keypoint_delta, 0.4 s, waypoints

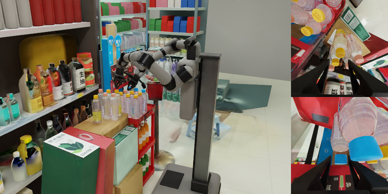R -136 651 1993, -56 83 5, -8 1 -100, 47. L -208 557 1757, -25 97 -6, 23 0 -97, 51. Camera 846, 0 34 94, 100 0 0

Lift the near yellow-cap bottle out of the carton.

R502462500500500504500499495 L501526498499501497498500506
